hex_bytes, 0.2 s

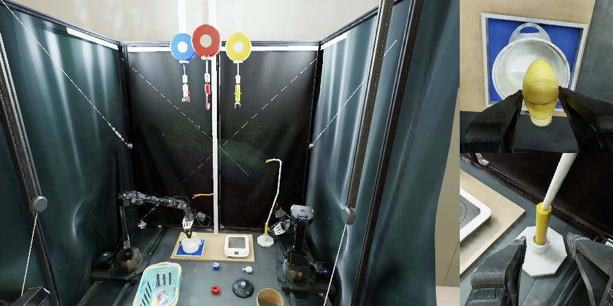R 283 888 1270, -54 44 72, 79 -2 61, 47. L -250 903 1210, 15 99 2, 10 1 -99, 38. Camera 1026, 0 28 96, 100 -1 0

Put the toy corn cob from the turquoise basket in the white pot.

8008008008008008003598008007FC80080080075F
